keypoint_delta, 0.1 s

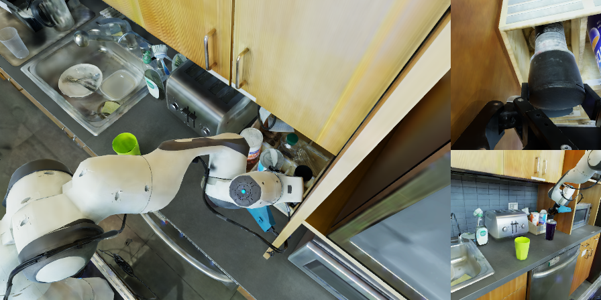R 215 894 339, 50 79 35, -58 1 81, 58. Camera 1181, 1 89 46, 100 -1 0

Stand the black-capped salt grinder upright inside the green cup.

R501479504477501532525500466
